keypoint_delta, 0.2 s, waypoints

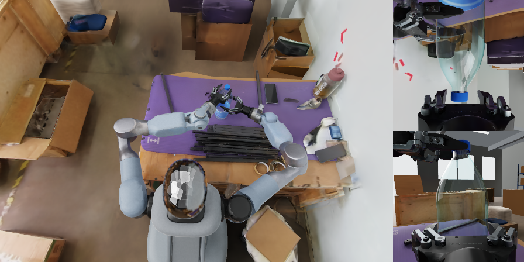R 190 1062 753, -89 0 46, 46 0 89, 88. L 190 933 756, 54 15 83, -84 0 55, 59. Camera 1234, 2 89 45, 100 -2 0

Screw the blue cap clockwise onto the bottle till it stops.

R500500500519500536481500463 L518488491462519504481518519
